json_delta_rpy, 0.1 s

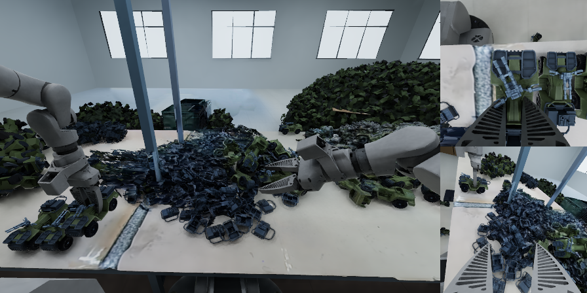R 223 -127 252, 49 66 -57, 87 -40 30, 85. L 222 477 116, 1 0 -100, 7 100 0, 29. Base. Camera -241 26 605, 89 0 -46, 0 -100 0

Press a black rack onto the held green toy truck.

{"right": {"grip": 0.72}, "left": {"position": {"x": -1.1, "y": -0.2, "z": -15.5}, "rotation": {"roll": -0.2, "pitch": 0.1, "yaw": 0.3}, "grip": 0.00}}
